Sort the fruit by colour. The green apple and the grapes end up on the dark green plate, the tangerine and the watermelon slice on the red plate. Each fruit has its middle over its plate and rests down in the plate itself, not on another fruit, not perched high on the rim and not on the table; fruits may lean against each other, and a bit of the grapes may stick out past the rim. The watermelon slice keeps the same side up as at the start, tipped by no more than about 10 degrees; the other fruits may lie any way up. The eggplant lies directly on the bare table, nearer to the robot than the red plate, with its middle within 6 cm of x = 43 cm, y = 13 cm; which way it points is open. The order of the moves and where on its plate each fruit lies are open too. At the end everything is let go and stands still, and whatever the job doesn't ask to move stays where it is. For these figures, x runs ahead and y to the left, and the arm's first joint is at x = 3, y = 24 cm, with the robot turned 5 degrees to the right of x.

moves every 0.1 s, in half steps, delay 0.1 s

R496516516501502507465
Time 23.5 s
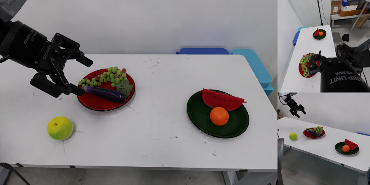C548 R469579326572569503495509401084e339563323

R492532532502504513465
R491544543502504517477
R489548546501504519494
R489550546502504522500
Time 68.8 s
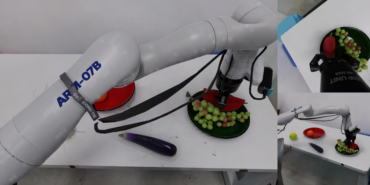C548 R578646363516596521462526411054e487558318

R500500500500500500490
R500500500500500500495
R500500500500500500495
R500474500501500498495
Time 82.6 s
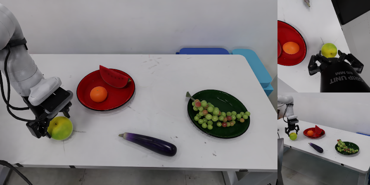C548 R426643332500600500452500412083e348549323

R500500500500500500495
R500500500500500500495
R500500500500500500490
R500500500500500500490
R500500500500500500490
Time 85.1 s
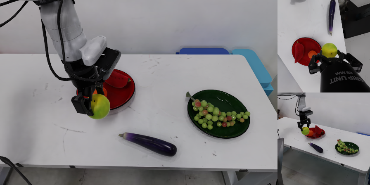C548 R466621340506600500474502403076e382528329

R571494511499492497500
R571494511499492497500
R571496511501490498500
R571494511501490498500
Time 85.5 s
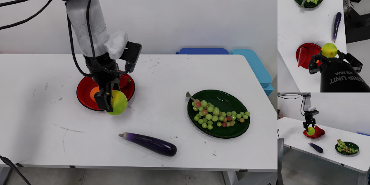C548 R478620342508600500480502402076e392526331

R571494511499490497500e564500511
R571496511499490497500e562502510
R571496511501492498500
R571496511501492498500
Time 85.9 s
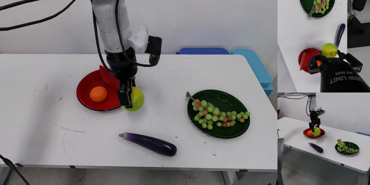C548 R492619345510600501488502401076e405525332

R571494511501490498500
R571496511499490497500
R572496509499490497500
R572496509501490498500
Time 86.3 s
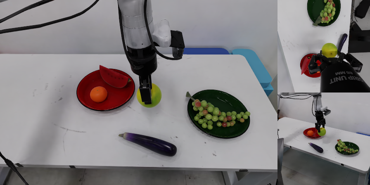C548 R509617348512599502497502400076e419524332

R572496509501490498500
R572496509501490498500
R570496510501490498500
R571496508501490498500
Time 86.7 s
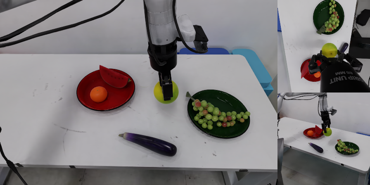C548 R521616350513599503505503400076e431525331

R571498508501490498500
R572498509501490498500
R572498509501490498500
R571496508502492496500
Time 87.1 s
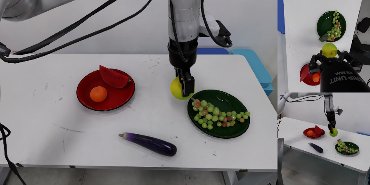C548 R537615354515599506514504401076e447528327

R571498508501492498500
R571500511501490498500
R573508507501490498500
R571510506502492496500
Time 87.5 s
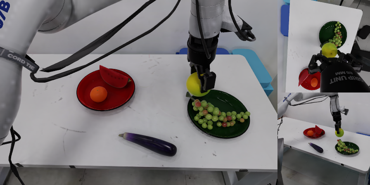C548 R551614356516598507521504402076e461532323

R571516506503492495500
R571520508503492495500
R566530508504492493500
R562538506505492491500
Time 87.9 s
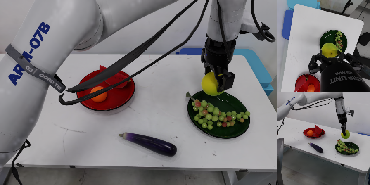C548 R563617359520597510527505404076e472538320

R550548504503492495500
R543556505502492496500
R530558502500494500500
R516552499498496504500
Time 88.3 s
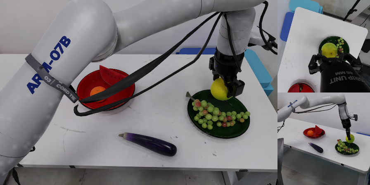C548 R573627360523596514533506406076e478544319

R512544499497496505500
R508526497
R505522496
R503520499499498502500
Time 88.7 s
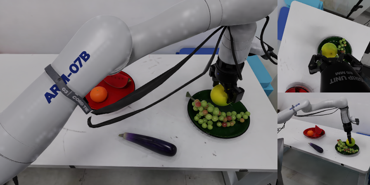C548 R575635360520597513535505407076e483550318

R500520500
R503518499
R501514498
R500512500499498502500
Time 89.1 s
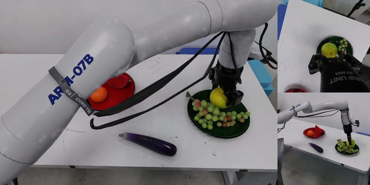C548 R576638360519597513536505407076e484552318

R500512500e505516503
R503512499
R503512495
R501506498
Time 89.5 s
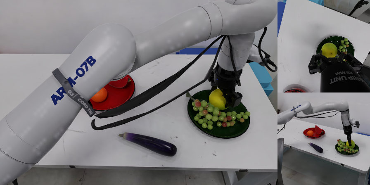C548 R575641360518597513537505407076e485554319

hold
hold
hold
hold
R500498500500500500514
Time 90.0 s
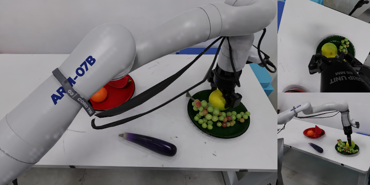C548 R575641360518597513537505407076e485554319

R500500500500500500508
R500500500500500500506
hold
hold
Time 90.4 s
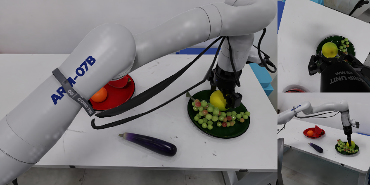C548 R575641360518597513537505407083e485554319

hold
R498488499
R495476497
R494458494501500498500
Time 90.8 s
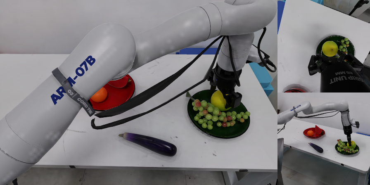C548 R575640360518598512537505407083e484553319

R492448494
R488430493502500496500
R486418493
R483410493
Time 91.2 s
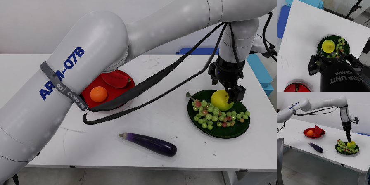C548 R573629358519597513537505407083e481547317

R486412493502500496500
R492430489e481462490
R490444493502500496500
R496470498e488482498
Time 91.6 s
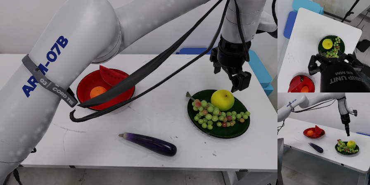C548 R570612356521597514537505407083e479540314

R498488499
hold
hold
hold
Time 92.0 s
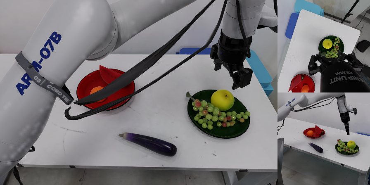C548 R570611356522597514537505407083e478538314

hold
hold
hold
hold
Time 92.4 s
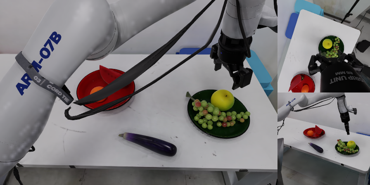C548 R570611356522597514537505407083e478538314

hold
hold
hold
hold
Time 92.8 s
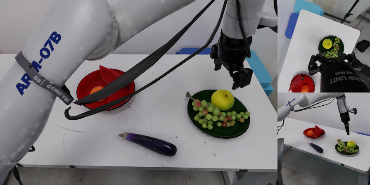C548 R570611356522597514537505407083e478538314

hold
hold
hold
hold
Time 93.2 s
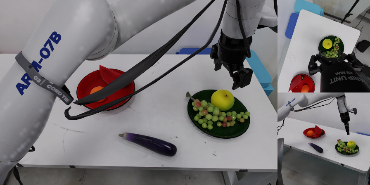C548 R570611356522597514537505407083e478538314

done
